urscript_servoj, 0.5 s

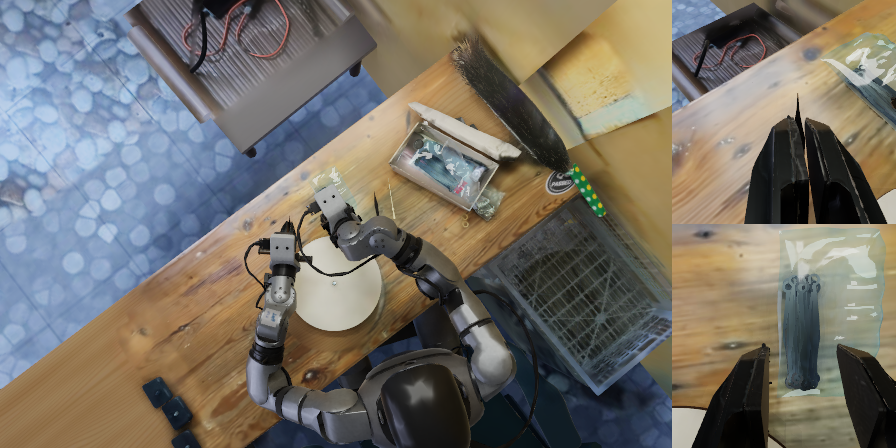R joints -80 -3 28 40 94 60 -65, 375 43 44, 48 12 -87, 23 -97 -1, 37. L joints -31 52 -11 -18 -63 51 16, 369 143 57, 81 -30 -50, -35 -94 1, 5. Camera 291 63 1175, 5 -2 -100, -30 -95 0
servoj([-1.3898, -0.0603, 0.4837, 0.7024, 1.6386, 1.0436, -1.1404]) # right
rq_move(138) # right
servoj([-0.5367, 0.9110, -0.1903, -0.3070, -1.0978, 0.8931, 0.2724]) # left
rq_move(240) # left

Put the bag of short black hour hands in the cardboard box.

servoj([-1.4240, -0.0129, 0.5958, 0.9117, 1.4643, 0.9419, -0.8636]) # right
rq_move(136) # right
rq_move(248) # left
